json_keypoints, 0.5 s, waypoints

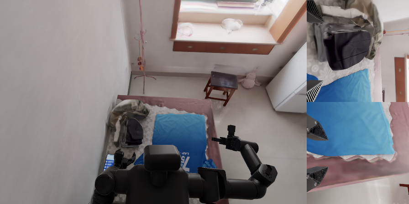R 429 -483 148, 43 20 -88, -5 -97 -25, 53. L 276 223 206, 82 -14 -56, -16 -99 1, 103. Camera -114 24 1466, 56 2 -83, 6 -100 1
{"right": {"points": [376.5, -507.1, 253.2, 430.5, -447.5, 157.0, 426.7, -518.1, 138.8]}, "left": {"points": [178.2, 240.2, 272.9, 266.3, 162.8, 206.3, 286.2, 284.2, 205.1]}}

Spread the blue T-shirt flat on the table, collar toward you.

{"done": true}
